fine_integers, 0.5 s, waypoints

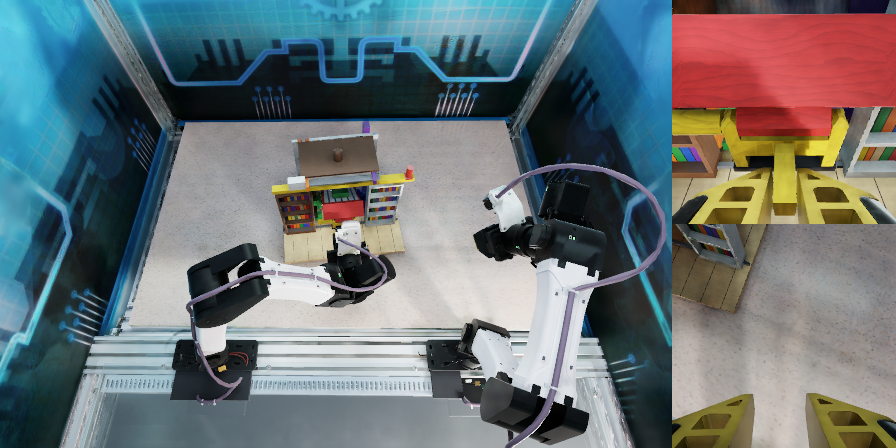R 200 -305 252, 52 24 -82, 42 -91 0, 23. L 278 -11 115, 96 10 -27, 10 -99 1, 10. Camera -152 -7 942, 48 2 -88, 0 -100 -2
20000,-30521,25213,-28162,-6148,-8873,2313,27832,-1056,11466,-24569,-1305,-18600,994

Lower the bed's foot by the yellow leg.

19971,-30507,25193,-28156,-6162,-8849,2333,27879,-758,11182,-24499,-1123,-18406,810
